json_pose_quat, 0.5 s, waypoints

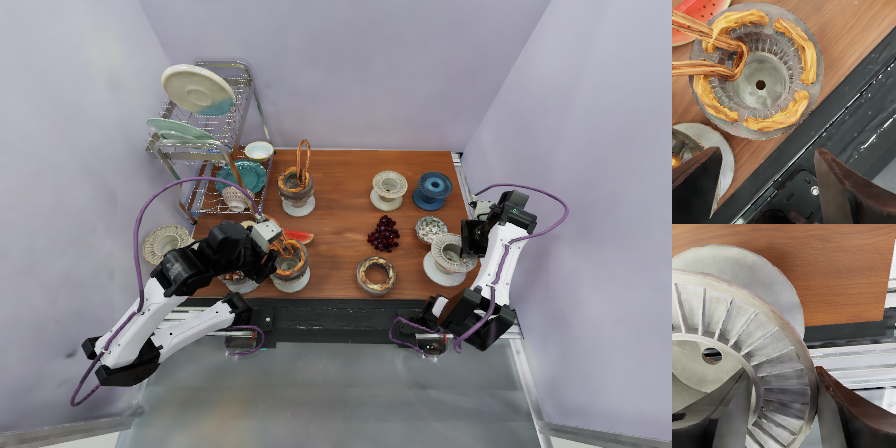R 167 -401 196, 28 -4 -96, -7 -100 2, 38. L 113 190 254, 50 -50 -71, -71 -70 -1, 57. Camera -182 5 961, 50 0 -86, 1 -100 1
{"right": {"position": [0.167, -0.401, 0.196], "rotation": [0.013, 0.990, -0.033, 0.140], "gripper": 0.038}, "left": {"position": [0.113, 0.190, 0.254], "rotation": [0.146, 0.852, -0.357, 0.355], "gripper": 0.057}}

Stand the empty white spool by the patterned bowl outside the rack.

{"right": {"position": [0.165, -0.410, 0.130], "rotation": [0.001, 0.982, -0.022, 0.186], "gripper": 0.000}, "left": {"rotation": [0.146, 0.852, -0.358, 0.354]}}
